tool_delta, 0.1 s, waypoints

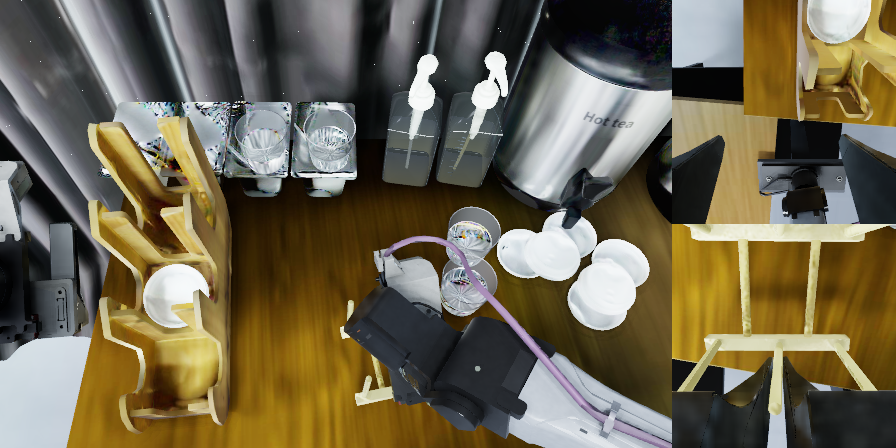R 93 666 177, -9 89 46, 98 -2 22, 7. L -303 496 188, -6 88 46, 100 2 9, 87. Camera 812, 0 86 51, 100 0 0

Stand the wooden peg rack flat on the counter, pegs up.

R494489504504503495493 L500500500
